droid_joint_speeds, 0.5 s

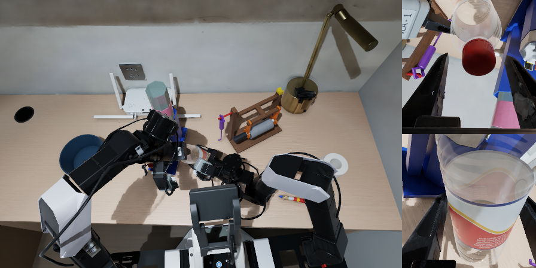R joints 52 117 -35 -73 -8 -33, 316 35 108, 67 70 -24, 72 -54 45, 61. L joints -43 100 -100 54 3 145, 288 77 208, 31 -36 -88, 19 93 -31, 49. Camera 1 15 851, 47 -1 -88, -12 -99 -5

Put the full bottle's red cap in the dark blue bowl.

[0.00, 0.00, 0.00, 0.00, 0.00, 0.00, 0.60, -0.01, -0.01, 0.01, -0.01, 0.00, -0.01, 0.91]
